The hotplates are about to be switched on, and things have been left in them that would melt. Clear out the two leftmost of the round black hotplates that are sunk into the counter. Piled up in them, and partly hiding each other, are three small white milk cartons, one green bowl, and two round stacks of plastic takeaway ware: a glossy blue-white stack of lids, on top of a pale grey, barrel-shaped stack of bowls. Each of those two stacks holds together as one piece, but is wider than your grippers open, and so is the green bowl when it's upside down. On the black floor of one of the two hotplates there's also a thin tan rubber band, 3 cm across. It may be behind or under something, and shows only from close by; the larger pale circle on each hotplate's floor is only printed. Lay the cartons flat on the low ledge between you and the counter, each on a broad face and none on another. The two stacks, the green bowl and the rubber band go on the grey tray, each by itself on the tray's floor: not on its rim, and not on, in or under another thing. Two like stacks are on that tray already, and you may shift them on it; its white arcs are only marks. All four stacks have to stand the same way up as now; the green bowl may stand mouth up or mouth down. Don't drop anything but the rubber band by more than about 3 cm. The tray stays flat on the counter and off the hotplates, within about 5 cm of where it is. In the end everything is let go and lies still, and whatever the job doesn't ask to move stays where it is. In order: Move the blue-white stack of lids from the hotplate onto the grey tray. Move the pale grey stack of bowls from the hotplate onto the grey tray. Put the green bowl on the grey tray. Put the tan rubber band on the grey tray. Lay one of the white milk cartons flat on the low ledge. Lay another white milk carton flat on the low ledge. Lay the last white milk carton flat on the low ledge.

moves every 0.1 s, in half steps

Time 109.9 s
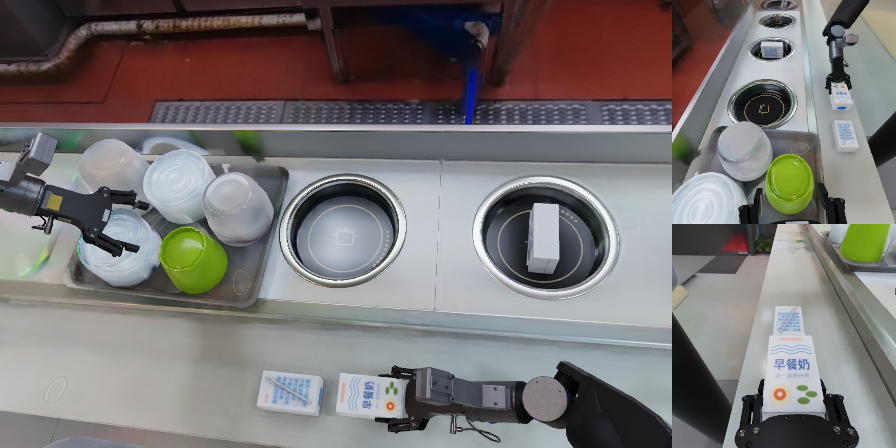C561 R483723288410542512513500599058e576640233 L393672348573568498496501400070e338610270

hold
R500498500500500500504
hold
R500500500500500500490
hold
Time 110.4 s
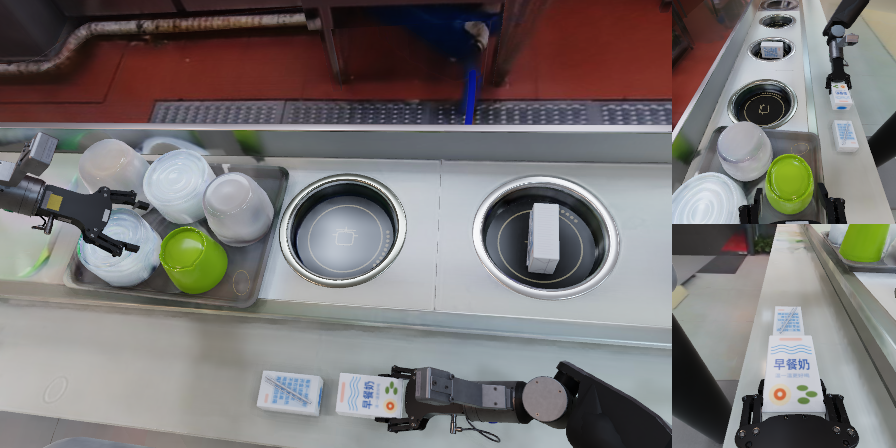C561 R483723288410542512513500599058e576640233 L393672348573568498496501400070e338610270

R500500500500500500504
R500512500
R500524500500500500490
R502534498
R501536494498498500504
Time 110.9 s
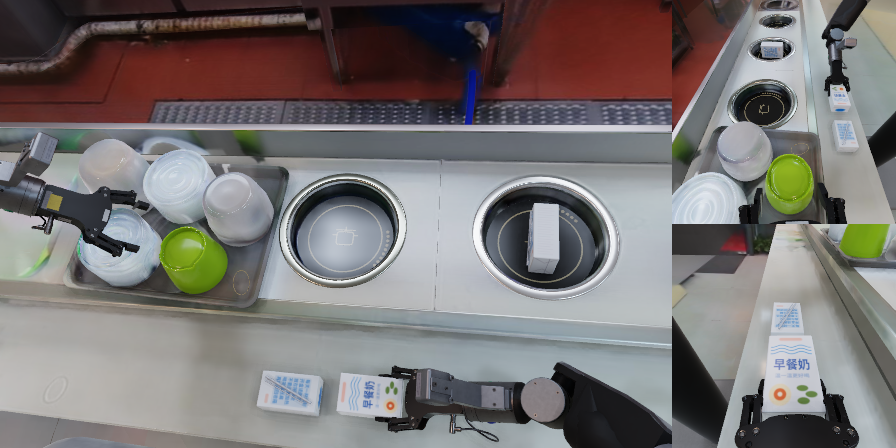C561 R483727289410542512513500599058e575642236 L393672348573568498496501400070e338610270

R499536496
R499536496498500500490
R501534496
R501524494498500498504
R501518496
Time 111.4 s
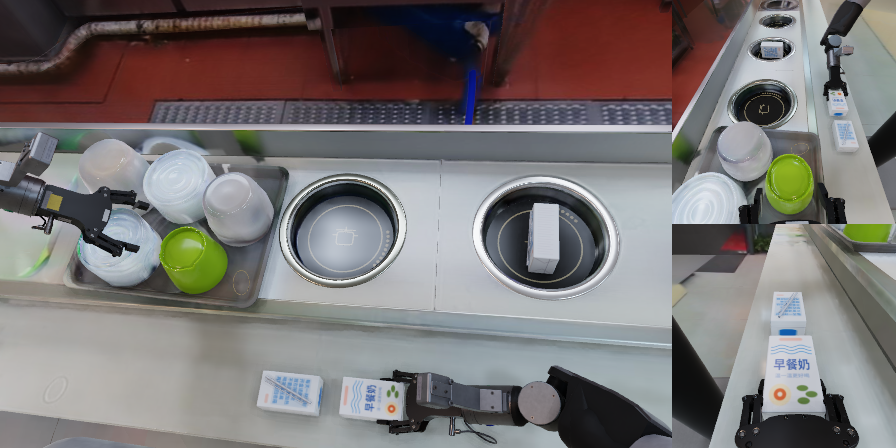C561 R483733289410542512513500599058e574644241 L393672348573568498496501400070e338610270

R499514496500500500490
R501512496500500500514
R501508496500498500513
R502504498500498500510
R503506495
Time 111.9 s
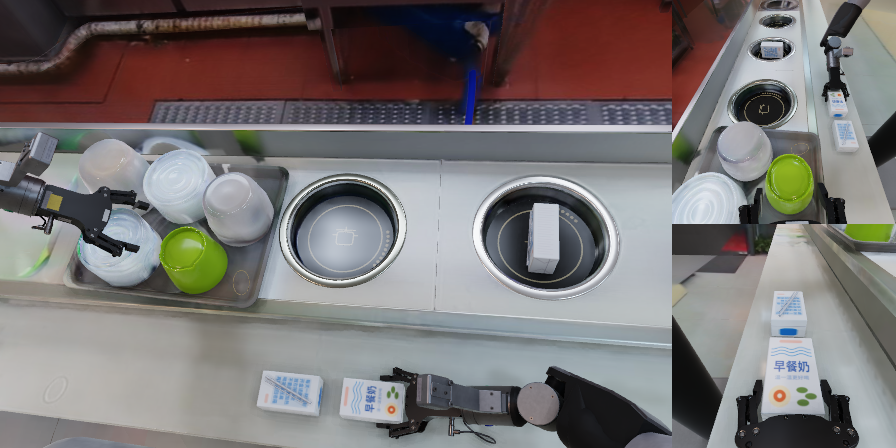C561 R482734289410541512513500599069e573645241 L393672348573568498496501400070e338610270

R503506495
R504506497
R502506498
R500492498
R500478498
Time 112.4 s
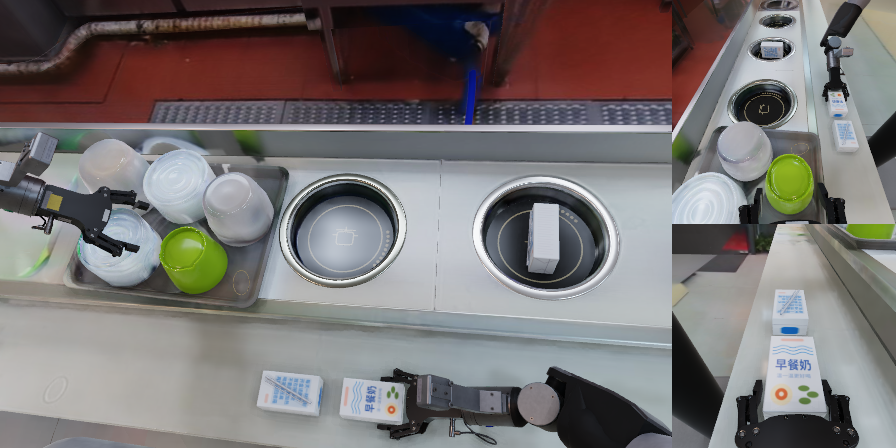C561 R483733288410542511512500599070e574645241 L393672348573568498496501400070e338610270

R500468500
R501466504
R501464504
R501464504
R499466504
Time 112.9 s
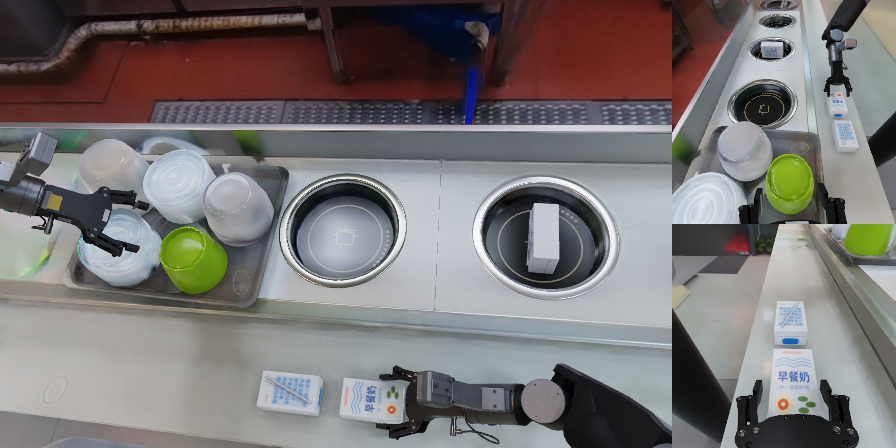C561 R483726288410542511512501599070e575641236 L393672348573568498496501400070e338610270

R499466504
R501476504
R501476504
R500472502
R499464504
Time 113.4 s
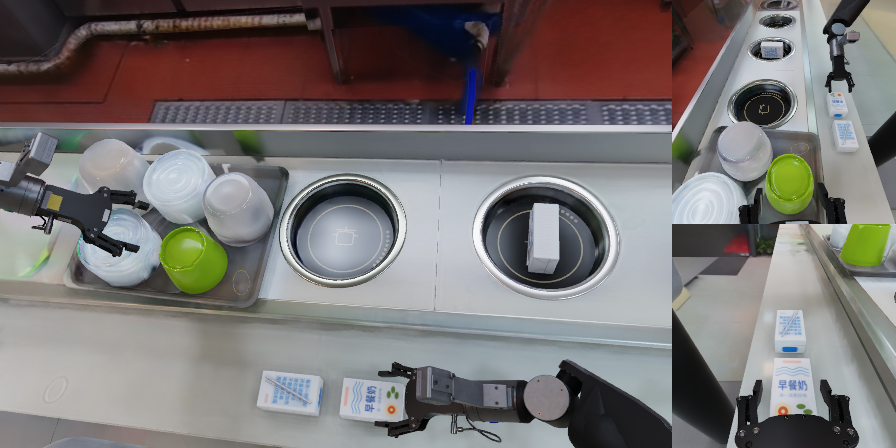C561 R483720288410542511512501599070e576639231 L393672348573568498496501400070e338610270

R501464504
R501466504
R501466504
R499466504
R499466504
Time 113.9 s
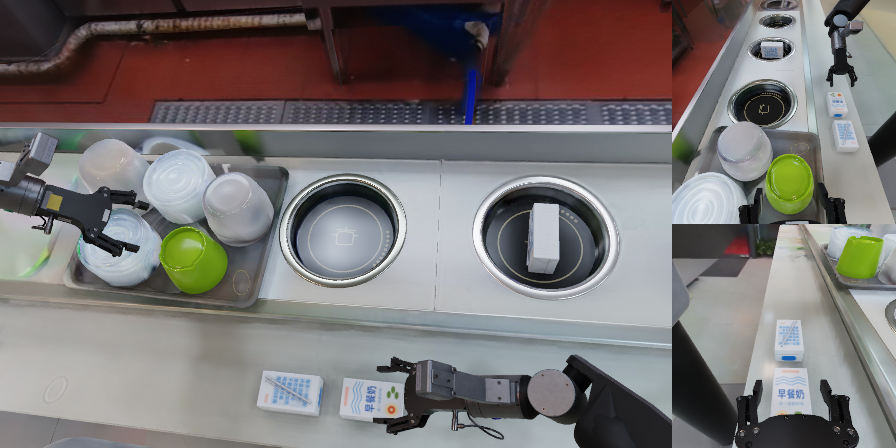C561 R483712288410542511512501599070e577638226 L393672348573568498496501400070e338610270

R500476502
R500476502
R500472502
R499464504
R499464504
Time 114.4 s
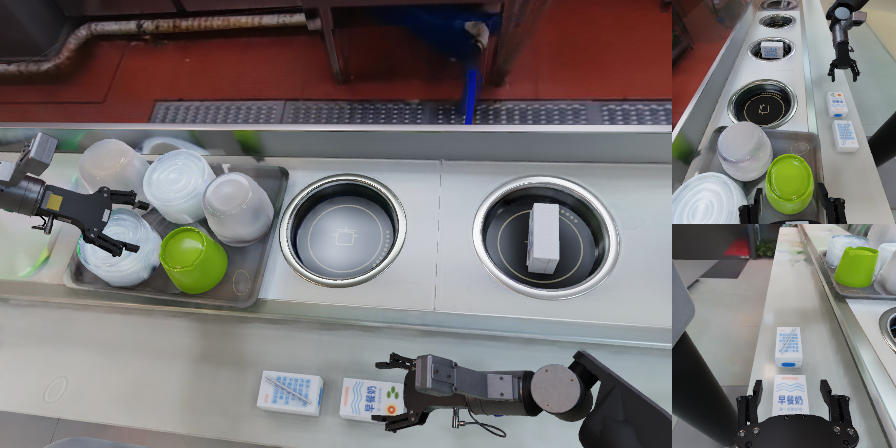C561 R483706288410542511512501599070e577637222 L393672348573568498496501400070e338610270

R498466502
R500466502
R500466502
R501466504
R500476502
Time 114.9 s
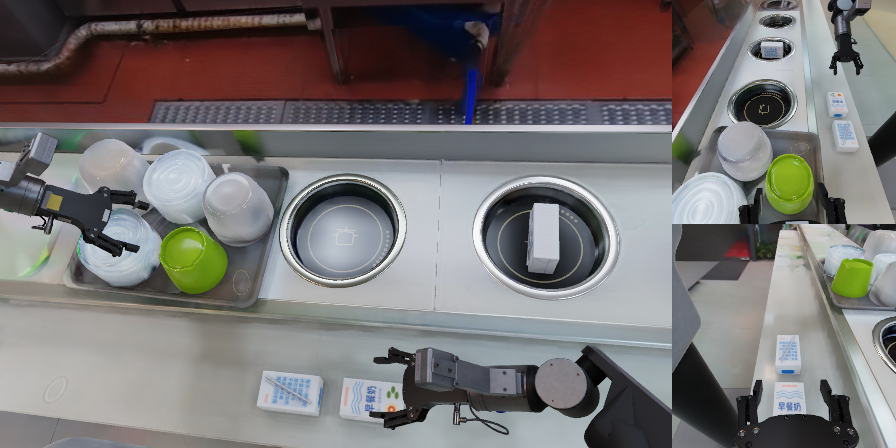C561 R483699288410542511512500599070e577636217 L393672348573568498496501400070e338610270

R500488502
R498496500
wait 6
R501498508500504500500e500500498
R507496527498512500500e500500502
R513494553498520500500e501500508
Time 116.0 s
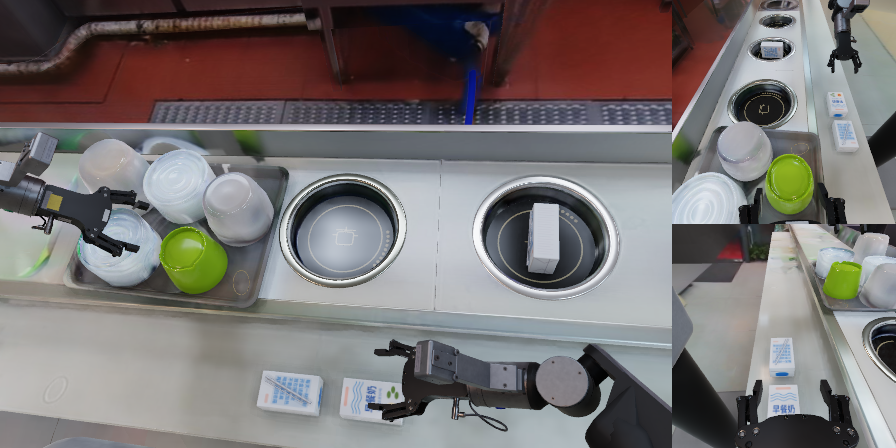C561 R483697293410541517518501598070e577636217 L393672348573568498496501400070e338610270

R521492580496530501500e500500514
R531492600494538501500e501500518
R544490618494546499500e502500522
R560490630493552497500e500498524
R575490633491554497500e500498526
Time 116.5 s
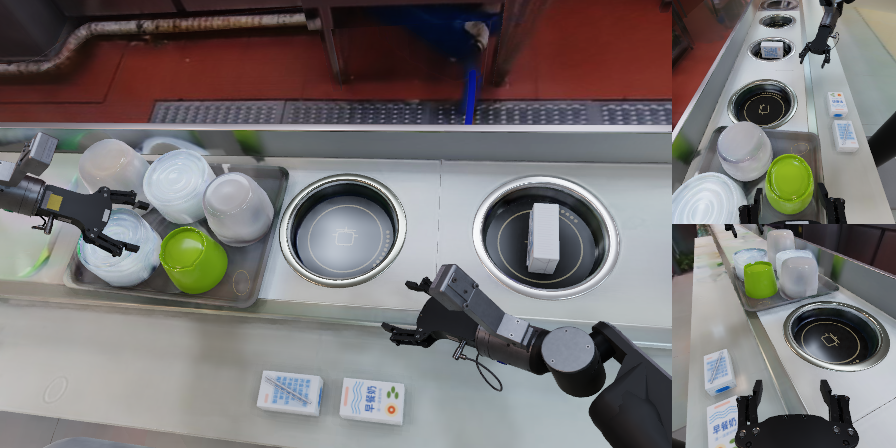C561 R495695321424544548556507582070e577636221 L393672348573568498496501400070e338610270

R588494629489558498500e501498528
R600496623487560496500e499498529
R607500608483558495500e499498531
R611504593481558493500e497498533
R611510573479556493500e497498533
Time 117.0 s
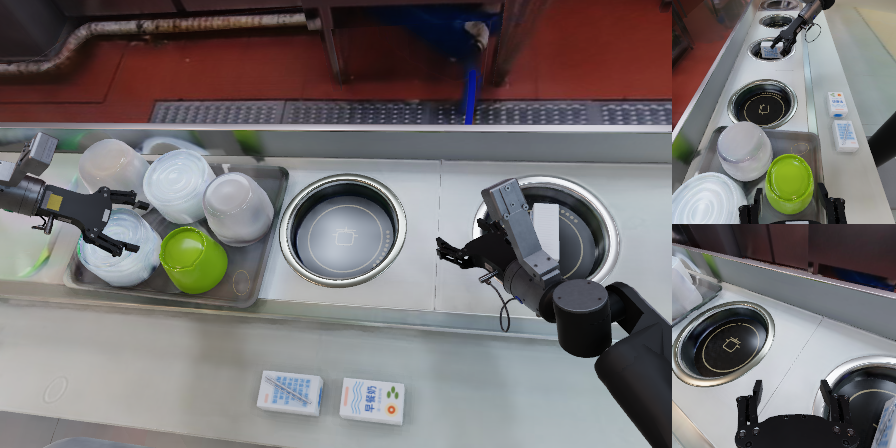C561 R522695349461556573591513538070e577635228 L393672348573568498496501400070e338610270

R604512552476550492500e497498533
R599510534474546490500e495498531
R584506520474540492500e495498531
R574508506472534492500e495496531
R562506496472528490500e495496529
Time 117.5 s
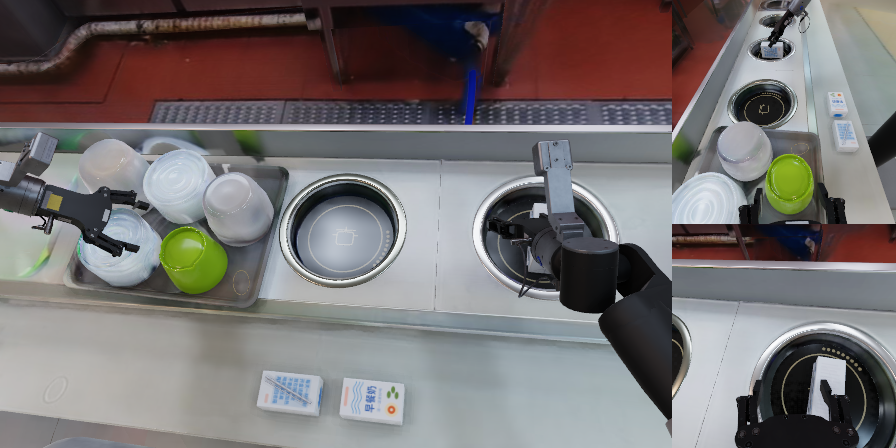C561 R546698353493576565599510498070e576635235 L393672348573568498496501400070e338610270

R551498491476524492500e494496527
R538494488479518493500e496496523
R532494485481514493500e495496521
R522492488485510492500e495498519
R517492491487506494500e497498517
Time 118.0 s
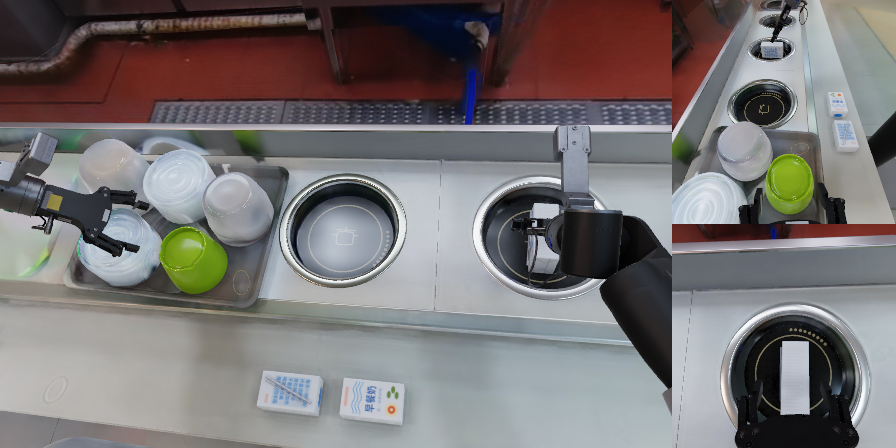C561 R554697349507587550599502483070e575634240 L393672348573568498496501400070e338610270

R509494494489502498500e496498513
R508498497e497498507
R504498501e498500502
hold
hold
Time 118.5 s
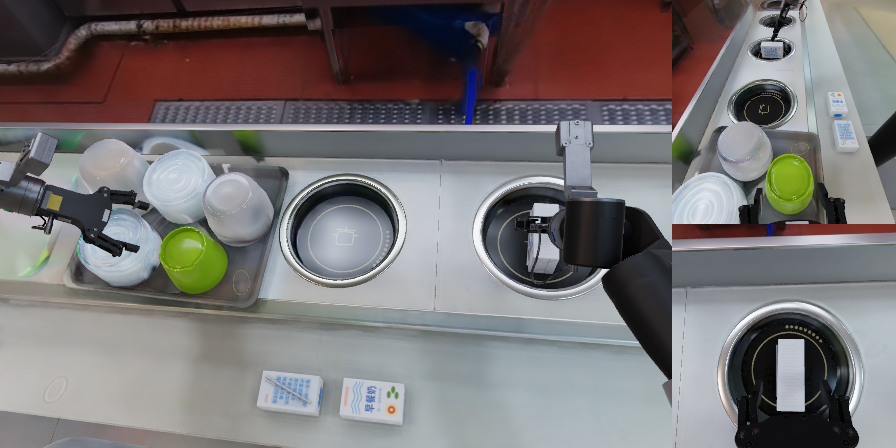C561 R555697349508588547598501482070e574634242 L393672348573568498496501400070e338610270

hold
hold
hold
hold
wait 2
R499512504500502498482
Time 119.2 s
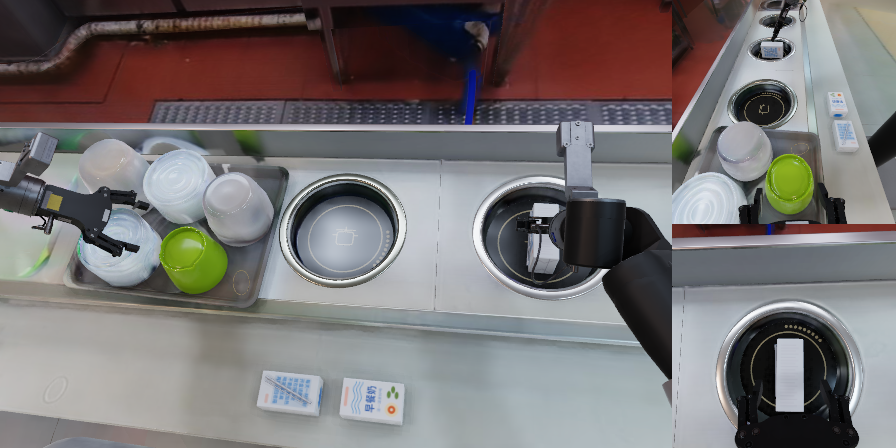C561 R556697349508588547598501482067e574634242 L393672348573568498496501400070e338610270

R499522506500500498482
R501530506500500500488
R503532506
R503532506
R501532508
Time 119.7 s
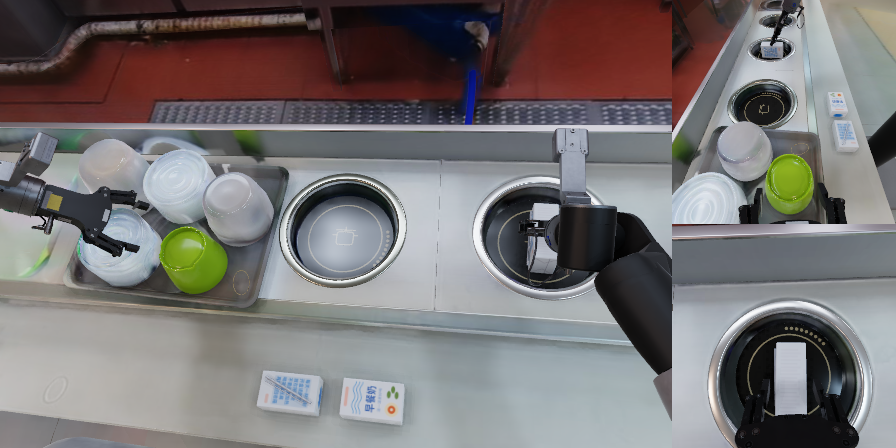C561 R556704351508588547598500482052e574635244 L393672348573568498496501400070e338610270

R501532508
R501532506
R500520502
R500508500
hold
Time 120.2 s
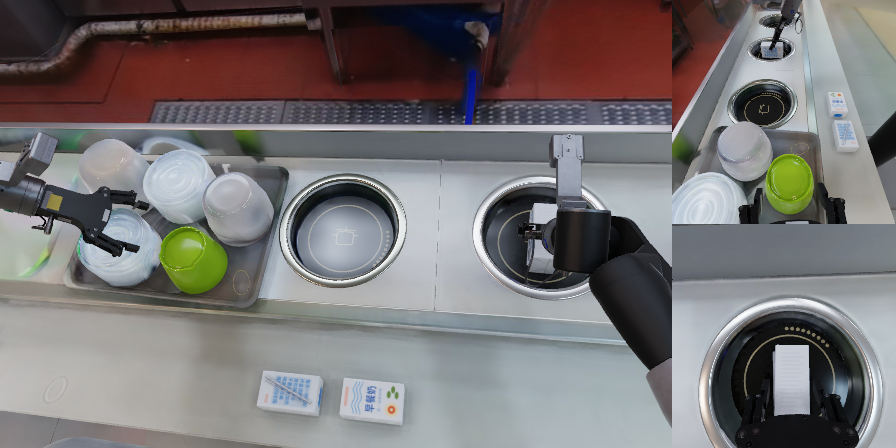C561 R556708352508588547598500482052e573636245 L393672348573568498496501400070e338610270

hold
hold
R500500500500500500474
R500500500500500500474
R500500500500500500483
R500500500500500500491
